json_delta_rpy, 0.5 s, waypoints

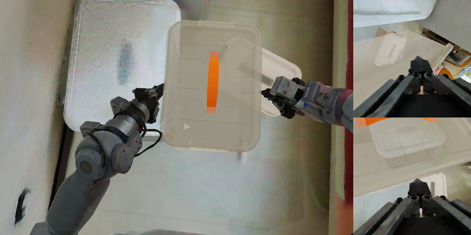R 449 -151 469, 31 55 -77, 94 -27 19, 0. L 442 93 465, 74 -31 -60, 67 26 69, 0. Camera 121 21 1425, 24 3 -97, 12 -99 0

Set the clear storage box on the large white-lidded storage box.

{"right": {"position": {"x": 33.4, "y": 52.0, "z": 9.7}, "rotation": {"roll": 0.9, "pitch": -0.1, "yaw": 1.2}}, "left": {"position": {"x": 7.1, "y": 33.1, "z": 8.1}, "rotation": {"roll": -1.6, "pitch": 0.1, "yaw": 5.8}}}
